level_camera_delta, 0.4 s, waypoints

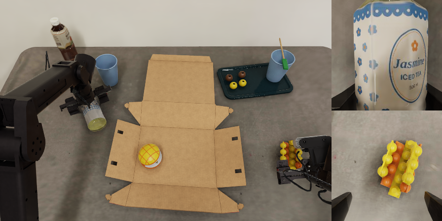R 359 645 260, 3 84 54, 99 -8 7, 87. L -278 695 501, -11 97 22, 89 0 45, 58. Camera 718, -1 82 57, 100 1 0

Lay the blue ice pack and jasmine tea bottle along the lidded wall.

R507507497527539507501 L500500500500500500486
